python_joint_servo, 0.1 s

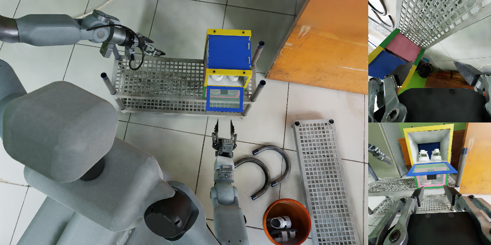R joints -99 36 14 110 35 26 5, 396 -225 339, 91 40 -14, 40 -92 0, 51. L joints -37 -29 96 -102 68 -19 1, 546 152 388, 45 -54 -71, 43 83 -36, 99. Camera 1 -248 1521, 26 13 -96, 46 -89 0
right.servo_j([-1.736, 0.631, 0.253, 1.917, 0.609, 0.461, 0.093])
right.gripper.move(0.051)
left.servo_j([-0.652, -0.506, 1.669, -1.777, 1.179, -0.330, 0.019])
left.gripper.move(0.099)

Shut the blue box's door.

right.servo_j([-1.674, 0.662, 0.218, 1.869, 0.596, 0.459, 0.063])
left.gripper.move(0.100)
